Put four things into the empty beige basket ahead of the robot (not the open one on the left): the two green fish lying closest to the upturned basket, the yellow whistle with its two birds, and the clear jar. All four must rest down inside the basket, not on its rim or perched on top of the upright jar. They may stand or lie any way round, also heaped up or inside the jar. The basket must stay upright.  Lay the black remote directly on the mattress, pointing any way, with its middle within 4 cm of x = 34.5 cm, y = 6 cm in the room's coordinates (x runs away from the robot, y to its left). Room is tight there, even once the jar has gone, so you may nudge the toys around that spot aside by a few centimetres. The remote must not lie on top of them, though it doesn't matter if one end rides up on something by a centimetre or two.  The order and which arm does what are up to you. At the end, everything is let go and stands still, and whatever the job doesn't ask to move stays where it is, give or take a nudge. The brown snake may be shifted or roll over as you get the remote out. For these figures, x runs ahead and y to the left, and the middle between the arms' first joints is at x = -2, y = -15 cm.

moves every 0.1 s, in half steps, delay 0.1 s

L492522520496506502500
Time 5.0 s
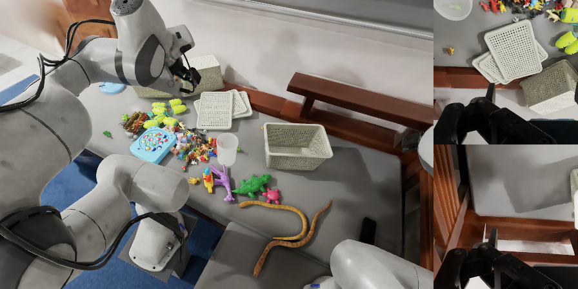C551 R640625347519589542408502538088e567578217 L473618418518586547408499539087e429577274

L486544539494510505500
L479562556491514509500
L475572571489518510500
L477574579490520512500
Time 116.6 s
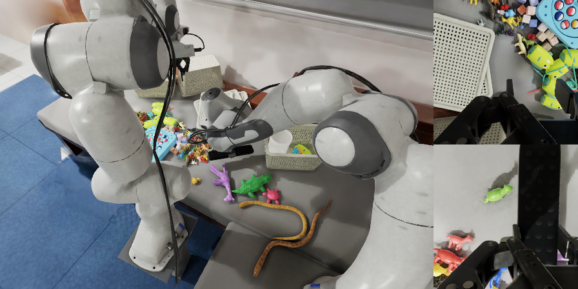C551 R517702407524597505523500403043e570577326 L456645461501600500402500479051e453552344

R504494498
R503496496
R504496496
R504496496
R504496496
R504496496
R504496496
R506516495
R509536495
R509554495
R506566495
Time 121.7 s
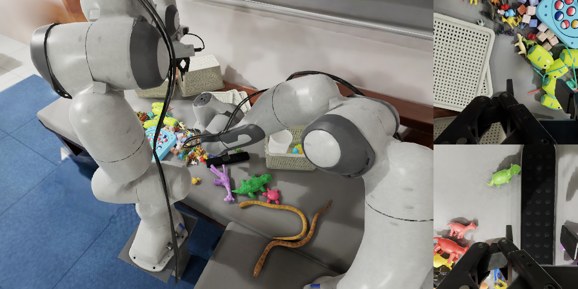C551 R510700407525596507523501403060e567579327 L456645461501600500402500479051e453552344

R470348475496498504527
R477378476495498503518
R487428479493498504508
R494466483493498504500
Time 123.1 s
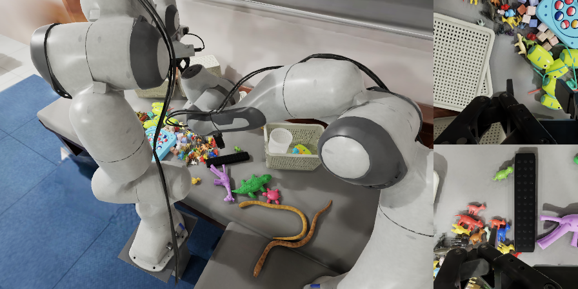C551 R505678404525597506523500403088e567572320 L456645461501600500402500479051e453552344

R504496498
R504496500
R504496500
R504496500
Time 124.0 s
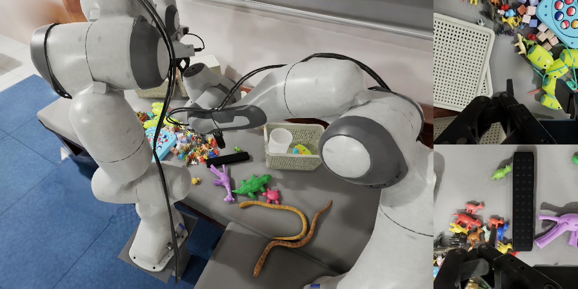C551 R505678404524597505523499403088e568572320 L456645461501600500402500479051e453552344

R498498496
R498500496
R498500496
R498500496
R500500496
R500500496
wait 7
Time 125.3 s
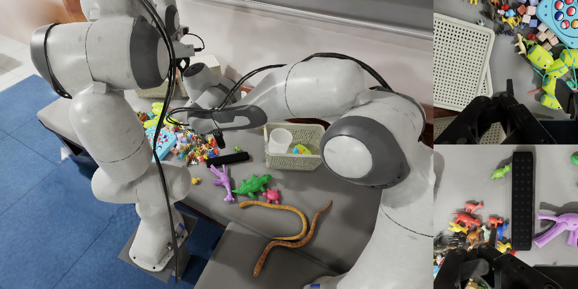C551 R505678404524597505523499403088e568572319 L456645461501600500402500479051e453552344

done
